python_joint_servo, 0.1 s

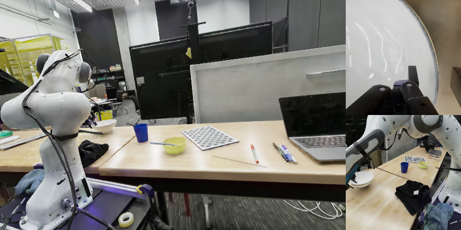R joints 30 49 25 -74 -45 98 45, 546 419 66, 16 -46 -87, -28 83 -49, 36. Camera -380 -594 367, 90 37 -23, 35 -93 -12
arm.servo_j([0.517, 0.857, 0.432, -1.288, -0.779, 1.716, 0.786])
arm.gripper.move(0.036)

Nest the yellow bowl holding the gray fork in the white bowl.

arm.servo_j([0.526, 0.854, 0.437, -1.269, -0.774, 1.693, 0.781])
